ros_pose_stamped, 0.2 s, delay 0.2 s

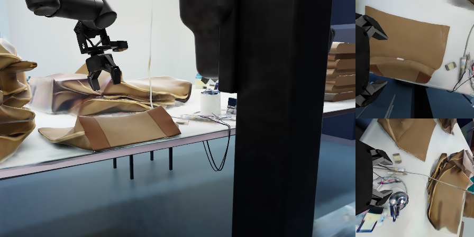R 254 -174 163, 53 21 -82, 38 -93 0, 75. L 257 266 150, -22 -15 -96, -94 -24 25, 107. Camera -819 735 284, 80 -56 -19, -58 -82 0
right_pose: {position: {x: 0.2536, y: -0.1741, z: 0.1630}, orientation: {x: -0.937, y: -0.184, z: -0.293, w: 0.055}}
right_gripper: {position: 0.0747}
left_pose: {position: {x: 0.2567, y: 0.2664, z: 0.1504}, orientation: {x: 0.785, y: -0.605, z: -0.041, w: 0.126}}
left_gripper: {position: 0.1066}

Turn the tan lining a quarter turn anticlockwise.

right_pose: {position: {x: 0.2531, y: -0.1737, z: 0.1628}, orientation: {x: -0.937, y: -0.184, z: -0.293, w: 0.055}}
right_gripper: {position: 0.0742}
left_pose: {position: {x: 0.2365, y: 0.2686, z: 0.1449}, orientation: {x: 0.750, y: -0.642, z: -0.092, w: 0.132}}
